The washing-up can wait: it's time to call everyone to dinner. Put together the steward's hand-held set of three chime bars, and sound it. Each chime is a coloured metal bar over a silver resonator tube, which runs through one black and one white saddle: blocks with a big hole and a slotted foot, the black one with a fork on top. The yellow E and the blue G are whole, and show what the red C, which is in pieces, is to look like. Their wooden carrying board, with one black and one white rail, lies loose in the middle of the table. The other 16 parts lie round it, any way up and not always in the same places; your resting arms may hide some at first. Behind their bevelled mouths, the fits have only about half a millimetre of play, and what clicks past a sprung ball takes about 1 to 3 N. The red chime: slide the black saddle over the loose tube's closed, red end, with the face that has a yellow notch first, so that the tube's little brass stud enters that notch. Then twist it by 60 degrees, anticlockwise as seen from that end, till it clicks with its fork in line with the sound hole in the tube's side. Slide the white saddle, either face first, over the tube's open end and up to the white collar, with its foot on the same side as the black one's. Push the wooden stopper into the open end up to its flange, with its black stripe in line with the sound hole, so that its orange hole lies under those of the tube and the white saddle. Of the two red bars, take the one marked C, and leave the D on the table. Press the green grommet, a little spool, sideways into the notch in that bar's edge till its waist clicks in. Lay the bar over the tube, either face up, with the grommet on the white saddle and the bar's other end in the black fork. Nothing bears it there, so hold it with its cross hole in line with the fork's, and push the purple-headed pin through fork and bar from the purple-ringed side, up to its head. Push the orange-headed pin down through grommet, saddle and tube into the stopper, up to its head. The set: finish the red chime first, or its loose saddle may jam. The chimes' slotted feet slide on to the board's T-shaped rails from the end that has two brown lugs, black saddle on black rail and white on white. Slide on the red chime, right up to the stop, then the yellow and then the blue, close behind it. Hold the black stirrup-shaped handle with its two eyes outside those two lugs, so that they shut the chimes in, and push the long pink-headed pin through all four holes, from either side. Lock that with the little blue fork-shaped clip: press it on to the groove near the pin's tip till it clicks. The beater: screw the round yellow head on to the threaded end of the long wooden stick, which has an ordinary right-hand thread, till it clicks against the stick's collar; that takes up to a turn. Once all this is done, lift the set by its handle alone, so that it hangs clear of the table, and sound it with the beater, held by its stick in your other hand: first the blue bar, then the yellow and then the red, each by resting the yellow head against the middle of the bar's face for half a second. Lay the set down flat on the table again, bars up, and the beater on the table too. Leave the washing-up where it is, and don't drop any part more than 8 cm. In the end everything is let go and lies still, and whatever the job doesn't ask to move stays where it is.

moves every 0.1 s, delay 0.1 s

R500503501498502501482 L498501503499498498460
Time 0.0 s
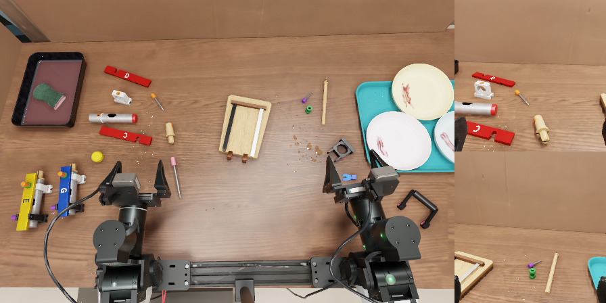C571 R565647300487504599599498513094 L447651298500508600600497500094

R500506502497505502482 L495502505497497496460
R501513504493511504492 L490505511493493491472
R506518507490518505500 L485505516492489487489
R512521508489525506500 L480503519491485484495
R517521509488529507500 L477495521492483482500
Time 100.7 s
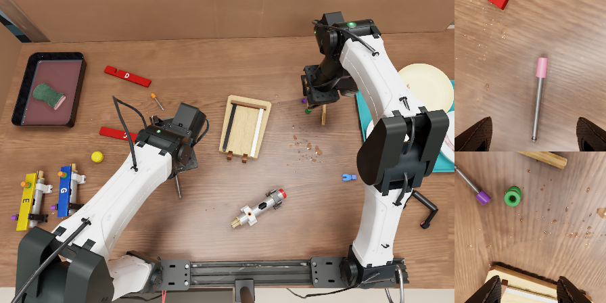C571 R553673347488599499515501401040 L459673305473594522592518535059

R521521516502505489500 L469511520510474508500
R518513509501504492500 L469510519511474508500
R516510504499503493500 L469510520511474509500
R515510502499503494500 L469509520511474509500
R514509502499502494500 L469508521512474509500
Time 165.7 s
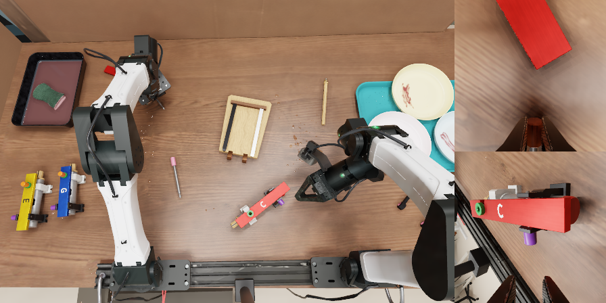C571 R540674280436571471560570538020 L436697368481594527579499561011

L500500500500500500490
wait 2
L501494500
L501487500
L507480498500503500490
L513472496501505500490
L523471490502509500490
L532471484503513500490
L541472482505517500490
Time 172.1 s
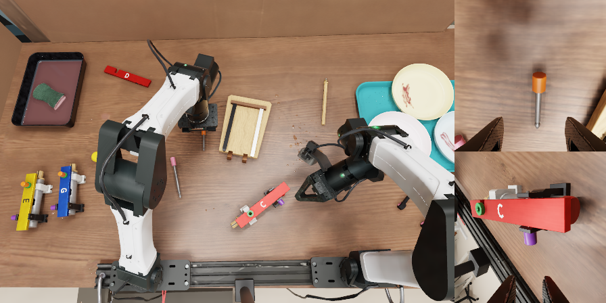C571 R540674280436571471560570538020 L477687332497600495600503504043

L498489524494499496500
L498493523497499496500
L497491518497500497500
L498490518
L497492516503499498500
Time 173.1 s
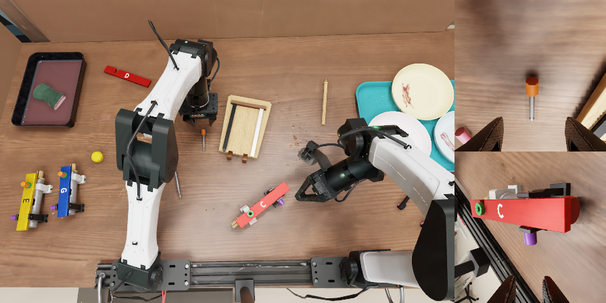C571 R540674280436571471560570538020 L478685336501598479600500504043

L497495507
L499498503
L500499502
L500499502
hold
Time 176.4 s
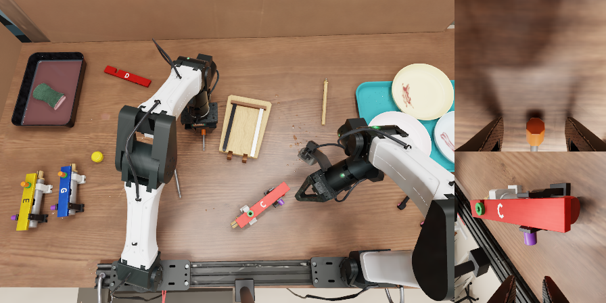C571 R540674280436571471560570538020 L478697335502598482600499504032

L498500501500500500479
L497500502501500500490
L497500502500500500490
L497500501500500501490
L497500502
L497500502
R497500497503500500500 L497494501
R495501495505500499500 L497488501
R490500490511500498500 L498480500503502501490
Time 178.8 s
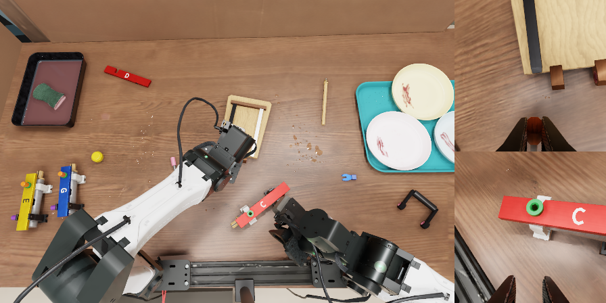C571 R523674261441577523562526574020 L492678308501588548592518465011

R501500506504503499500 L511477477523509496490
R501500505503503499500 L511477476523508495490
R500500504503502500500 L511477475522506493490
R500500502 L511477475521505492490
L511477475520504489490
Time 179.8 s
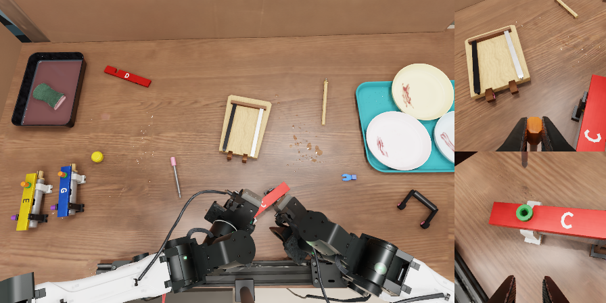C571 R524674263443577528565522572020 L507664282540545580585514450011

L503485487508497489490
L506485486507499488490
L502488491506498490490
L501492493505497492490
L501495493504498493490
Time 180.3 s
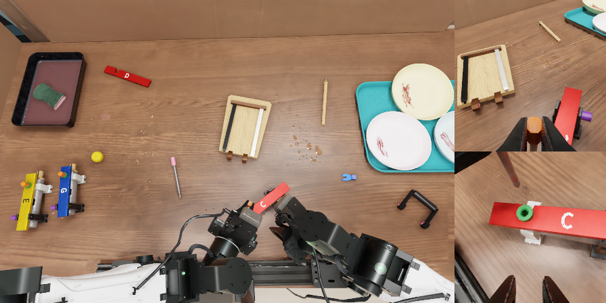C571 R524674263442577528565522572020 L510660275547532582586507449011

L502498494503498494490
L501501495503498496490
L501501497502498497490
L500503498502498498490
L500505499
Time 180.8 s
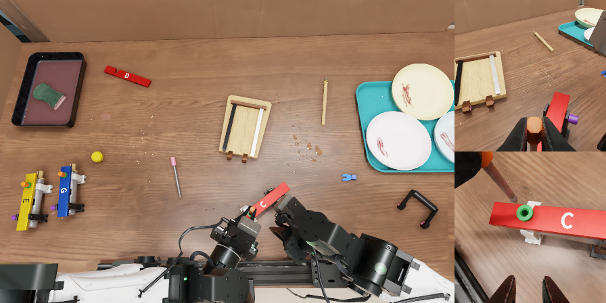C571 R524674263442577528565522572020 L511660272549525583586502449011

L499506500
L499503501
hold
hold
hold
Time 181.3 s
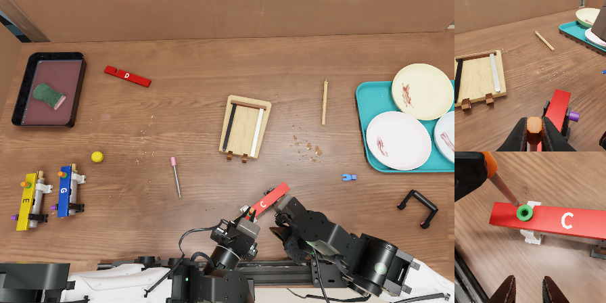C571 R524674263442577528565522572020 L511661272549525584586502449011

hold
hold
hold
L501498500
hold
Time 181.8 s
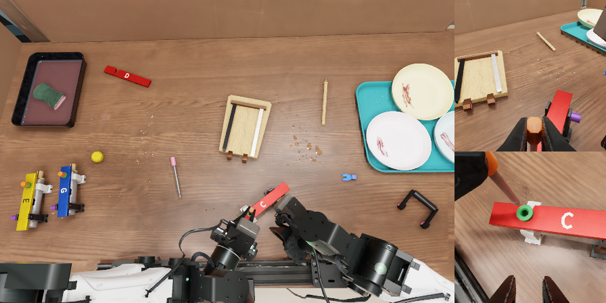C571 R524674263442577528565522572020 L511661272548524584587502450011

hold
hold
hold
L501499499
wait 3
L501499499
hold
L502501500498500500490
L503502501497500499490
L504503501495500499490
L506505502495501500490
L506503502496501500490
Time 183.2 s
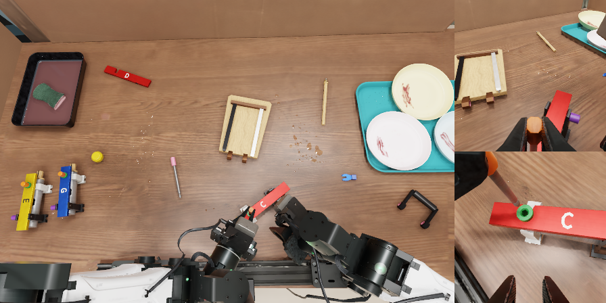C571 R524674263442577528565522572020 L511662272548525584587499451011

L506502501497501500490
L506499501
L505499501
L505499501
L505498501
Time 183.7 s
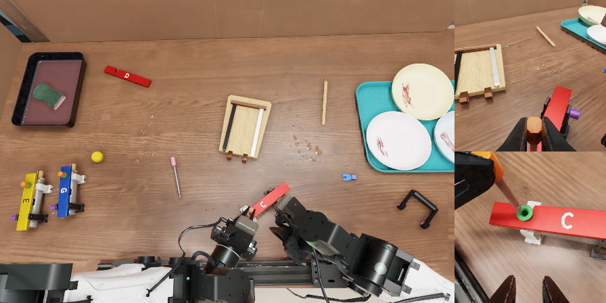C571 R524674263442577528565522572020 L511663272548527583587498451011

L504498501
L503497501
L502497500
L501497501
L500498501
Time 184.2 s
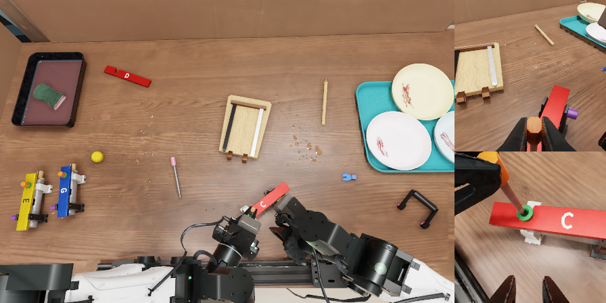C571 R524674263442577528565522572020 L512663273548529583587498450011

hold
hold
hold
hold
hold
L500499500
L499500500
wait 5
L498501500
L498502501501500501490
L497503501
L497505501
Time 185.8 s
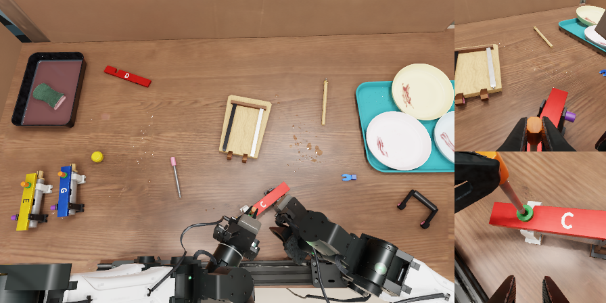C571 R524674263442577528565522572020 L513662273549528583586497450011

L496506500501500503490
L496507500501500504490
L496507500501500504490
L495507500501500504490
L495507500500500504490
L495507500500500503490
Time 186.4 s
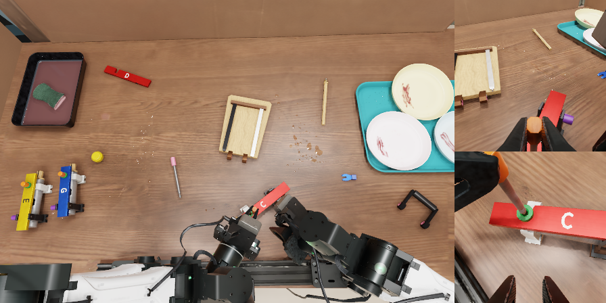C571 R524674263442577528565522572020 L513662273549527583586496450011

L496506500
L497505500
L498503500
hold
hold
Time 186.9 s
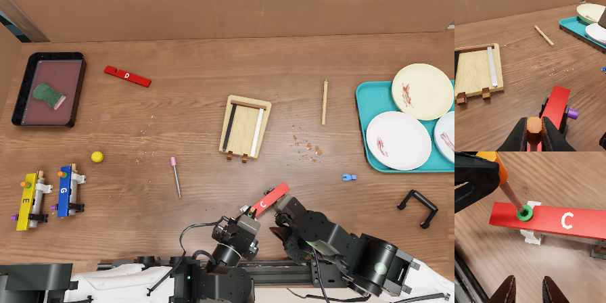C571 R524674263442577528565522572020 L512663273549528583586499450011

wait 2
L501503500
L501506501
L501506500
L500504500
hold
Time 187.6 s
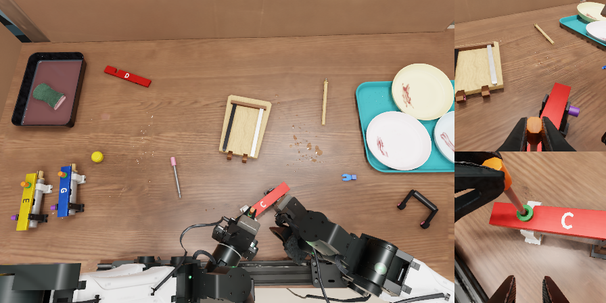C571 R524674263442577528565522572020 L512665273549528583586499450011

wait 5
L500501500
L500503500
L500505500
L500506500
L500507500
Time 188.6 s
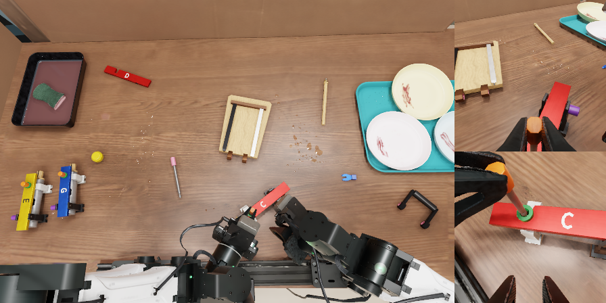C571 R524674263442577528565522572020 L512666273549528583586498450011

L500507500
L500508499
L500507499
L500504499
hold
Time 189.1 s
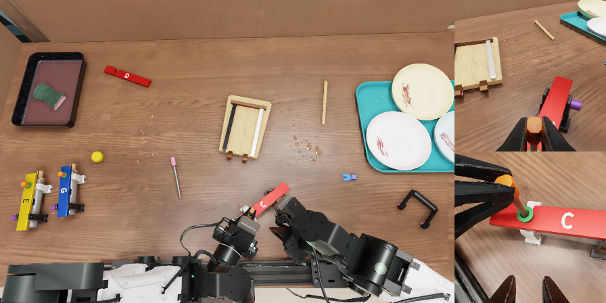C571 R524674263442577528565522572020 L512668273549528583586499450011

hold
hold
L499501501501500500490
L498502502502500500490
L497503502503500501490
L496503502503500501490
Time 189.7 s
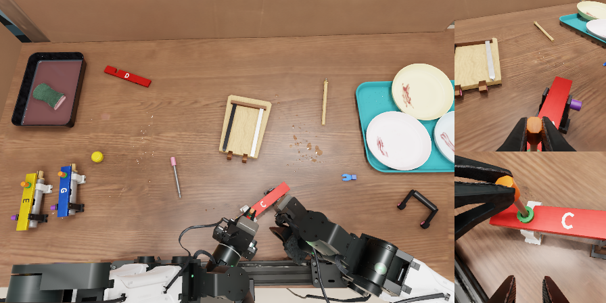C571 R524674263442577528565522572020 L512669273550526583586498449011

L497502502503499502490
L497501502502499502490
L498500502
L498499502
L498499502
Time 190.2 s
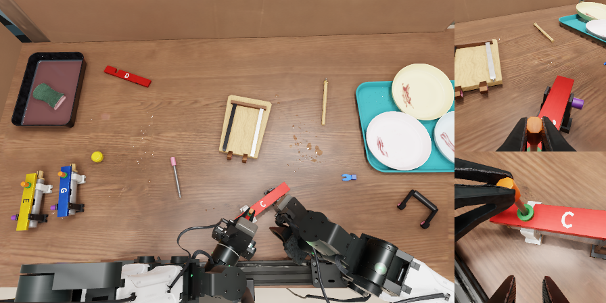C571 R524674263442577528565522572020 L511669273550525583586499449011

L498499502
L498499502
L499500501
hold
hold
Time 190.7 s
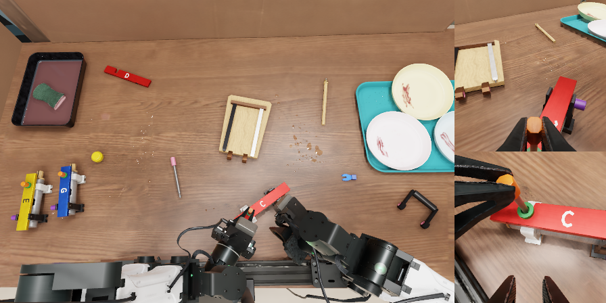C571 R524674263442577528565522572020 L511669273549525584586500449011

hold
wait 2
L500503500
L500506500
L500506500
L500504500
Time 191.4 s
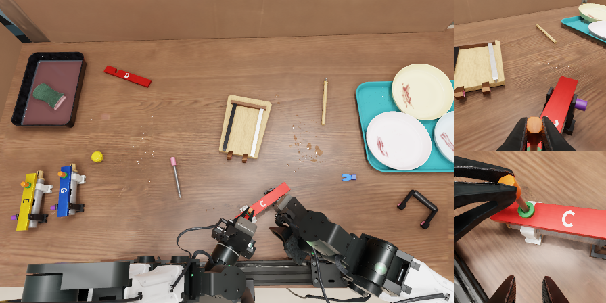C571 R524674263442577528565522572020 L511670273549524584586500450011

hold
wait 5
L501501499
L501503499
L501505499
L500506499
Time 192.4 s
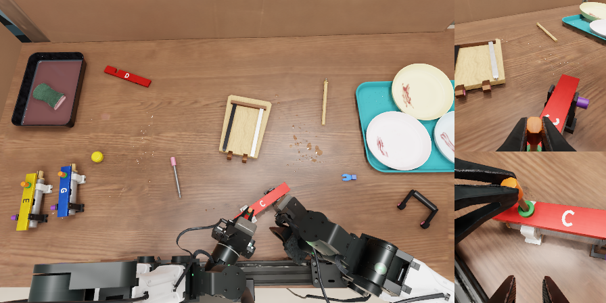C571 R524674263442577528565522572020 L511671273549524584587500450011

L500507499
L500509499
L500509499
L501509499
L501508499
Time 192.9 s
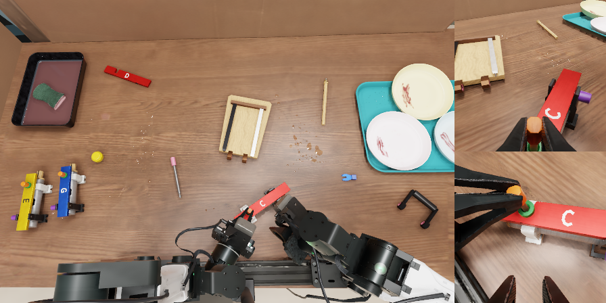C571 R524674263442577528565522572020 L511674273549524584587499450011

L500508499
L500508499
L500509499
L500509499
L500508499
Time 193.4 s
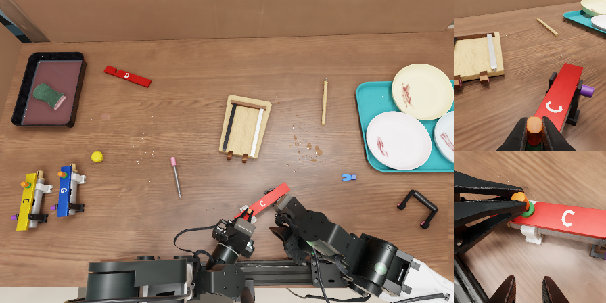C571 R524674263442577528565522572020 L511676273549524584587499450011

L500509499
L500507499
L500505499
L500504499
L500504499
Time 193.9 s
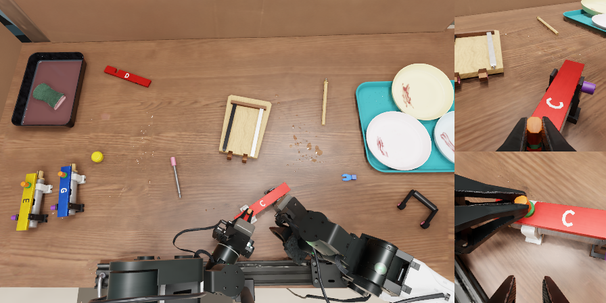C571 R524674263442577528565522572020 L511678273549523584587498450011

L500504499
L500504499
L500504499
L500504499
L500502500500501501521
R500501500 L500500500500500500521
L500500500500500500515
L501498500
R500500501499503499540 L499495495
R500500503498506499540 L497493490
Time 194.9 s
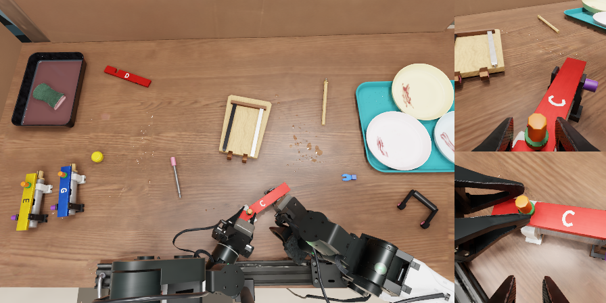C571 R524674263442577528565523572031 L510679273548524584587500450030

R499500505495512498519 L492485482
R498498509493518497500 L489478475499500495500
R496494512492524498500 L485471480498496493500
R500500500500500500500 L500500500500500500500
R500500500500500500500 L500500500500500500500
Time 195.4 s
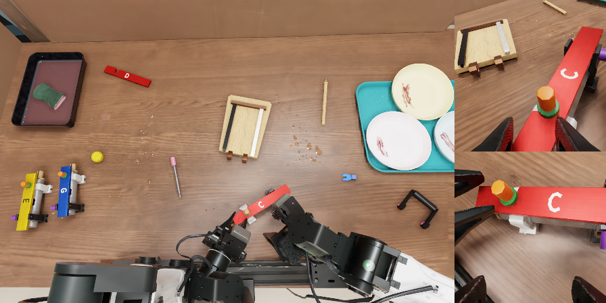C571 R524677262450582527575525562060 L505679271545528585587509451030

R501502499 L502511494500503512500
L504502497500501504500
L505503497
L504504496499502502500
L505503496
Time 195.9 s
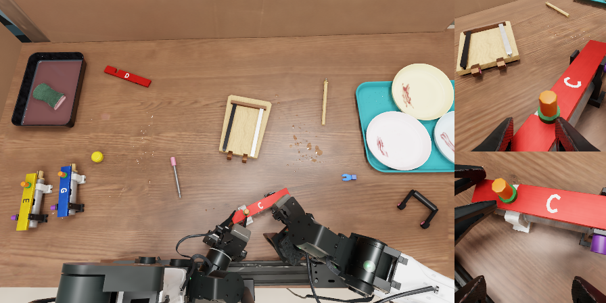C571 R524678262450582527574524563060 L505680271543529585587513452030

L504503496
R499498501 L504503496
R499498501 L505503496
R499497501 L505503496
R499497501 L504501497
R499497501 L504500497
R499497501 L504496497
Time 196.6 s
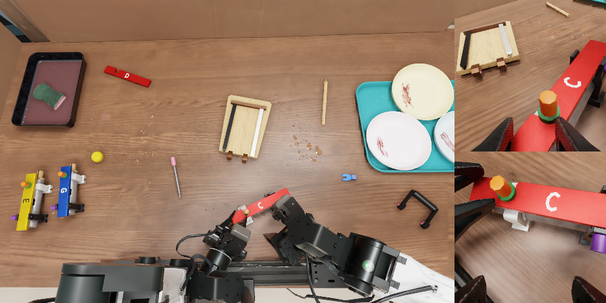C571 R524678262450583527574524563060 L505680271543529585586513452030

R499497501 L505492497
R499497501 L506487498
R499497501 L508483498499502497500
R499497500 L510477502499502496500
R499498500 L511471506499501494500
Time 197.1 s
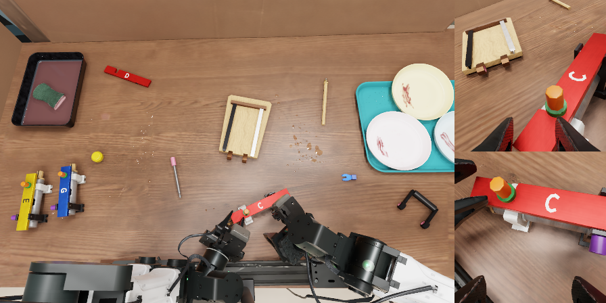C571 R524678262450582527574524563060 L503679271542533584585519450030

L513464510500501493500
L515460513500501494500
L512461515499502495500
L509462516498503495500
L501468516495504496500
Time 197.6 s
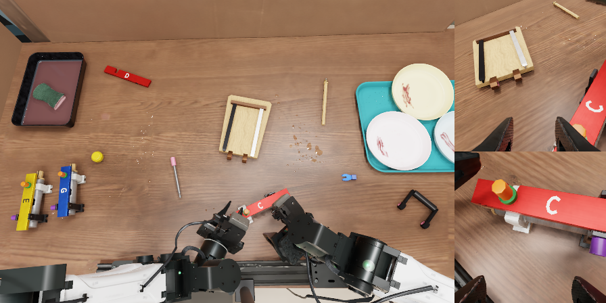C571 R524677262450582527574524563060 L501671277540534585586518452030

L496473517493505497500
L490476518490506496500
L488477519488507496500
L494477514490509495500
L496476514490511495500
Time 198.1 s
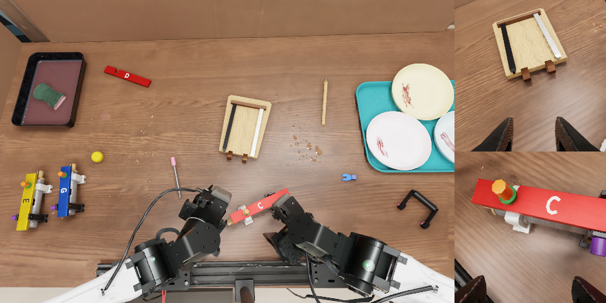C571 R524677262450582527574524563060 L490668286534549581587516454030

L492477516489511496500
L488476519489511496500
L500474512494513495500
L504475510496514495500
L502477510496512496500
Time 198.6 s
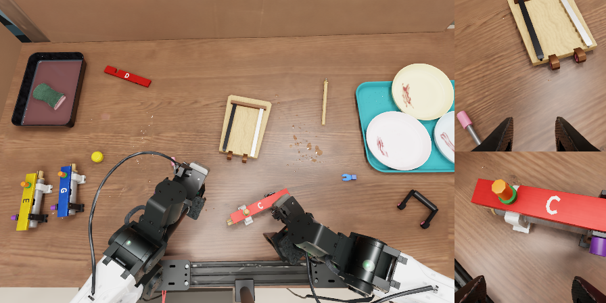C571 R524677262450582527574524563060 L479668293533564570587508452030

L497476514497509497500
L499475513499509497500
L500476512501508497500
L502476510503507497500
L503477510503506498500
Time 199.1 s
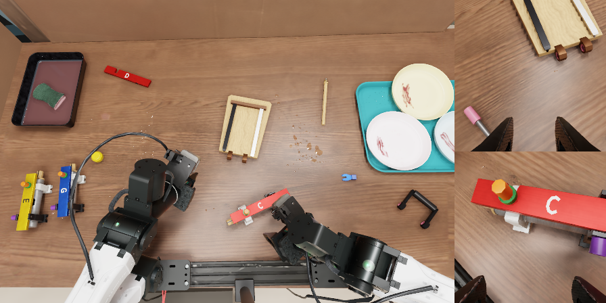C571 R524677262450582527574524563060 L474667296536571560585502447030

L502478510503506498500
L501477512503505498500
L500477512503504498500
L500477511503504498500
L502478510504503498500
